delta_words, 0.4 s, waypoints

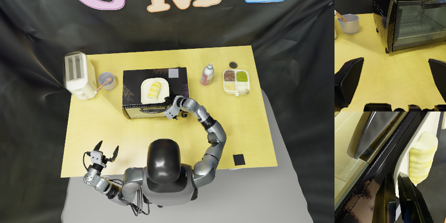R -13 926 397, -62 65 44, -55 -76 34, 4. L -293 967 171, 31 25 92, 95 -5 -31, 82. Camera 1149, -1 94 34, 100 1 0

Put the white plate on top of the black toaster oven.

R right 6 down 5 away 10 tipaway 1 cw 1 close 4 L right 0
